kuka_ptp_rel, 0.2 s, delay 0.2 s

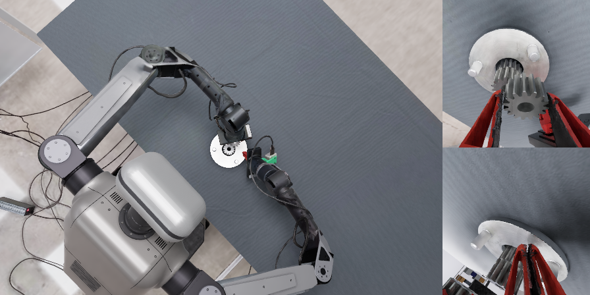R joints 10 139 -64 -24 -49 112, 348 -80 29, 1 55 -83, -60 -66 -45, 0. L joints -25 169 -77 12 79 -150, 355 -22 92, -12 -18 -98, 85 -52 0, 42. Camera 267 -36 1303, 3 3 -100, 71 -70 1

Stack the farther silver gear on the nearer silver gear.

R: PTP_REL {A1 0.72, A2 -1.12, A3 0.67, A4 1.12, A5 0.31, A6 -1.00}
R: GRIP(15.0)
L: PTP_REL {A1 0.00, A2 -0.08, A3 2.10, A4 0.34, A5 0.39, A6 -2.02}
L: GRIP(29.1)
